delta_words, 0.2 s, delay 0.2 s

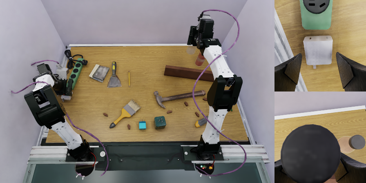R 335 713 759, 10 49 87, 99 0 -12, 53. L -440 906 510, 6 91 40, 99 -1 -13, 68. Camera 942, 0 87 50, 100 0 0

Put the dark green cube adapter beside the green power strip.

R left 27 down 82 away 28 tipnear 1 ccw 8 close 41 L right 8 up 14 away 5 tipaway 1 cw 2 tipright 2 open 2
